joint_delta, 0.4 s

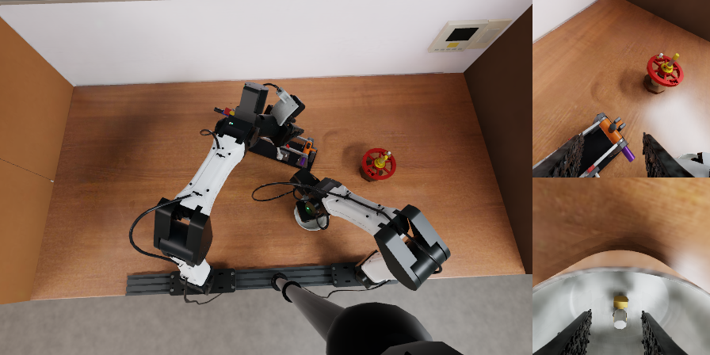R joints 36 94 45 -41 0 21, 200 -102 31, 1 1 -100, 26 -97 -1, 34. L joints -24 107 90 -28 39 17, 406 -51 250, 25 -80 -54, -88 -42 21, 40. Camera 29 56 949, 31 -2 -95, -5 -100 0

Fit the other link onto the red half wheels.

R496502487504496497501
